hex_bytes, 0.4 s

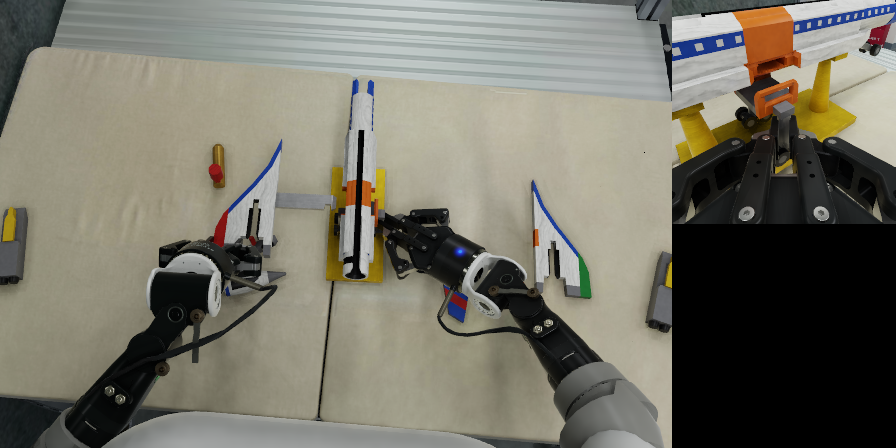R 75 910 396, -74 29 60, 63 1 78, 12. L -161 854 334, 6 81 58, -99 0 10, 39. Camera 962, 0 92 40, 100 0 0

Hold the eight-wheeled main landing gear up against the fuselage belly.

81E7FB820802808803FFF800800800800800800FFF
